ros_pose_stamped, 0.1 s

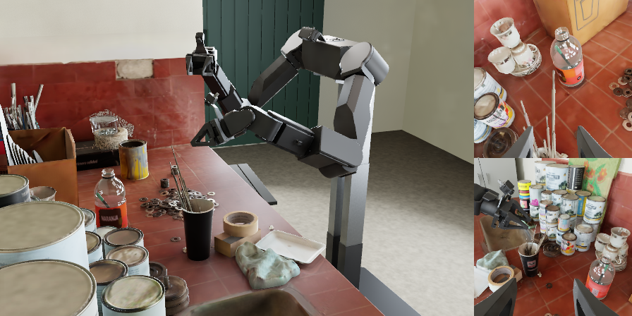R 610 -42 451, 51 84 -17, 86 -51 1, 46. L 717 290 320, 75 -45 -48, -61 -76 -24, 34. Base. Camera 1149 1647 792, -35 -87 -34, -93 38 0
right_pose: {position: {x: 0.6102, y: -0.0416, z: 0.4506}, orientation: {x: -0.665, y: -0.379, z: -0.560, w: 0.315}}
right_gripper: {position: 0.0456}
left_pose: {position: {x: 0.7171, y: 0.2896, z: 0.3203}, orientation: {x: 0.790, y: -0.340, z: 0.506, w: 0.069}}
left_gripper: {position: 0.0335}
base: {forward: 0.0000, left: 0.0000, turn_left: 0.000}

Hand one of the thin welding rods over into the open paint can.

right_pose: {position: {x: 0.6099, y: -0.0414, z: 0.4508}, orientation: {x: -0.665, y: -0.380, z: -0.561, w: 0.315}}
right_gripper: {position: 0.0455}
left_pose: {position: {x: 0.7325, y: 0.2776, z: 0.3172}, orientation: {x: 0.788, y: -0.354, z: 0.499, w: 0.071}}
left_gripper: {position: 0.0341}
